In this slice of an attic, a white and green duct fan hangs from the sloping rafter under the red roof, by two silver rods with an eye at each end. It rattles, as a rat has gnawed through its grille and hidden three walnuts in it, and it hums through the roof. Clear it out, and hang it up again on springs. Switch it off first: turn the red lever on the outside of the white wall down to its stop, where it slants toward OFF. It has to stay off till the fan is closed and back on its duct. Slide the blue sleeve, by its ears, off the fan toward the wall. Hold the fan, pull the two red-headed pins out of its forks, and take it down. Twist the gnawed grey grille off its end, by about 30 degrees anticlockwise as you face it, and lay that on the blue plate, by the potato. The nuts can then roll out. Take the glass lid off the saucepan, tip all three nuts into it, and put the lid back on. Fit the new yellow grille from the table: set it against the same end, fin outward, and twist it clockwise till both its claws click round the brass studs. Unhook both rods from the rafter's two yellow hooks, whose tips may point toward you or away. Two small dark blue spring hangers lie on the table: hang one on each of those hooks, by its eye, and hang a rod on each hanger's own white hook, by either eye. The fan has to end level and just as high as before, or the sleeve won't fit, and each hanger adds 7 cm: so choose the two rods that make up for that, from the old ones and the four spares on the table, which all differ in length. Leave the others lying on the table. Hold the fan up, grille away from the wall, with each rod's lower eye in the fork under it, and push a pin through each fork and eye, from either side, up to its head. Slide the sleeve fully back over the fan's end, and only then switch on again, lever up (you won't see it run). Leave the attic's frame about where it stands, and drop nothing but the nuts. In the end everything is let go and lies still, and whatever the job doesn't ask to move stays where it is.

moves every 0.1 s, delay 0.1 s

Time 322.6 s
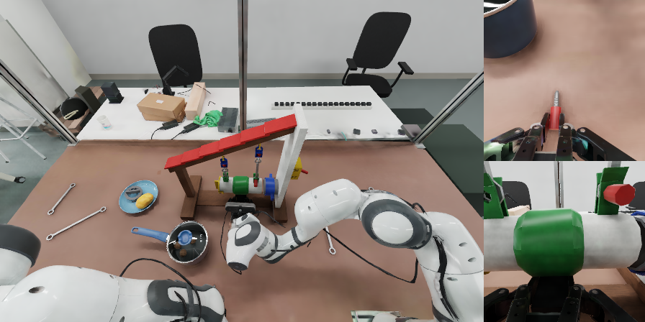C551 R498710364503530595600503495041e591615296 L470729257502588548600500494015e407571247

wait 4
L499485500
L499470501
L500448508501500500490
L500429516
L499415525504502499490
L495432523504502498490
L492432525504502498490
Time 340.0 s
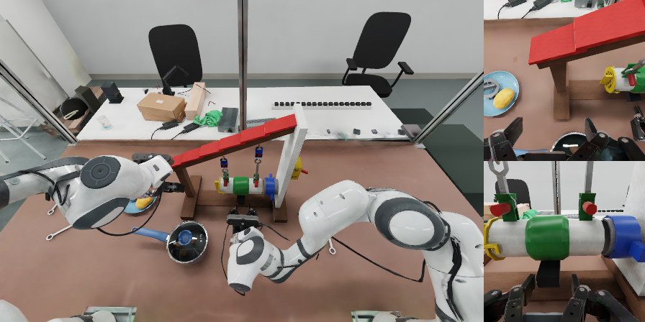C551 R503704347504534594600502495052e595607294 L430656339501591542600501496086e363560220

R561476488486498499492 L499499498
R559476485487498498492
R559475484487497497492
R556477484488498497492e548443464
R552480486490498497494e543447462
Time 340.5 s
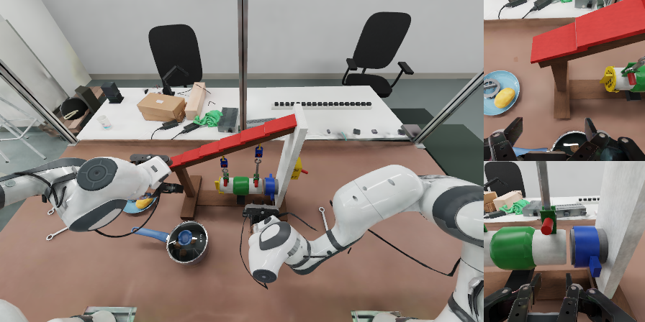C551 R519696346503548588600503495035e613591292 L429656339501590543600501496086e363561218

R547483489491498496494
R542487490493499496495
R533491490494499497500
R524498493496500498500
R517503496497500498500
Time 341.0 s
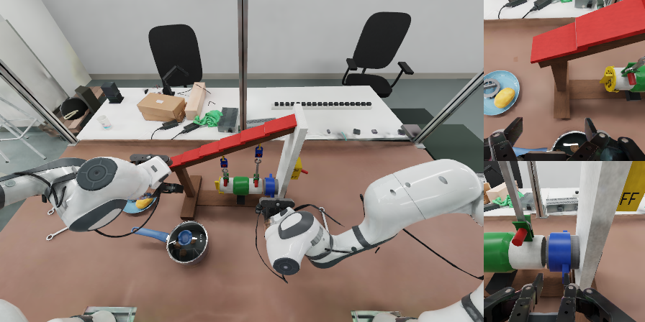C551 R531690346502555583600502496030e625581285 L430656339501591543600501496086e363561218

R513506498497500498500
R511507499497500498500
R510508500497500499500
R508508502
R505508503
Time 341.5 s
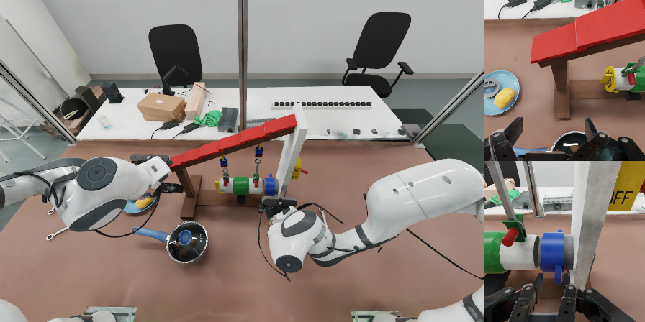C551 R534691347503556583600501495030e626580284 L430656339501591542600501496086e363561218

R503507503
R501505501
R499504499
R498503498
R498503497
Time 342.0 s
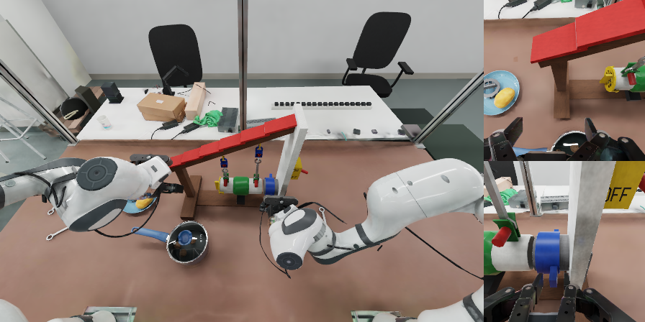C551 R535692348505556583600500494030e626580285 L430656339501591542600500496086e363561218

R498503497
R498503497
R498503497
R498503497
R499502498
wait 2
R501498501
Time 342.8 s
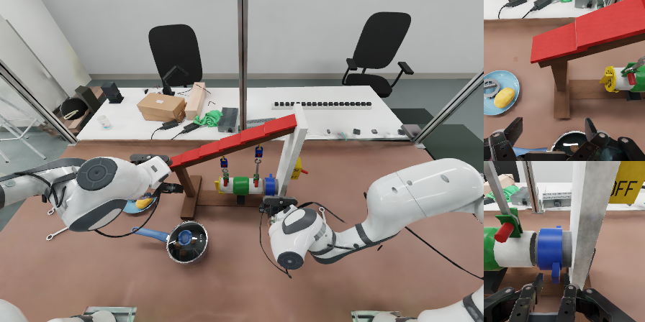C551 R534694348503558582600501496030e626581285 L430656339501591542600500496086e363561218

R502498501
R502498501
R502498501
R502497500
R501497500
R501497500
R502500503
R502502507
R501502506
R500503507
R499504506
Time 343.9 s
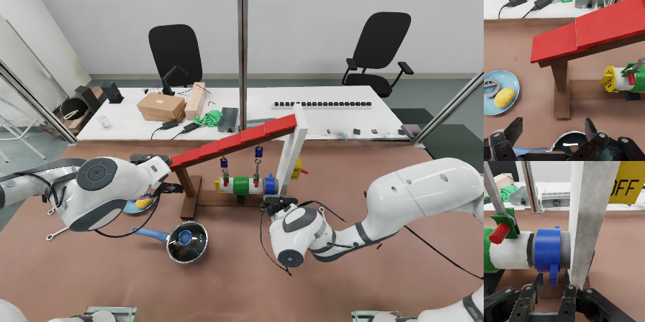C551 R535694349503558582600500496030e626581285 L430656339501591542600500496086e363561218

R498505506
R498506506
R498507506
R499508507
R499508506
